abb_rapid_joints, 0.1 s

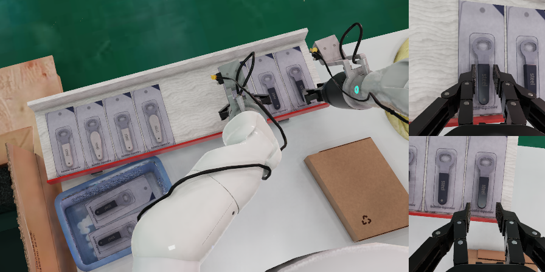R joints -71 47 87 77 -104 -64 119, 552 -278 171, 39 6 -92, 10 -99 -2, 34. L joints 81 -109 -86 -35 121 54 -156, 591 -126 120, 48 -18 -86, 1 -98 21, 23. Camera 226 73 1201, 27 -7 -96, -27 -96 0
T_ROB_R: MoveAbsJ [-70.6,47.0,87.4,76.9,-103.9,-64.2,118.9], vmax, fine, tool0;
T_ROB_R: g_MoveTo 33.7;
T_ROB_L: MoveAbsJ [81.0,-108.7,-85.8,-34.9,120.8,54.2,-156.5], vmax, fine, tool0;
T_ROB_L: g_MoveTo 23.1;

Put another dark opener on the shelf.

T_ROB_R: g_MoveTo 34.3;
T_ROB_L: MoveAbsJ [81.1,-108.6,-85.5,-35.6,121.1,54.4,-157.2], vmax, fine, tool0;
T_ROB_L: g_MoveTo 34.3;
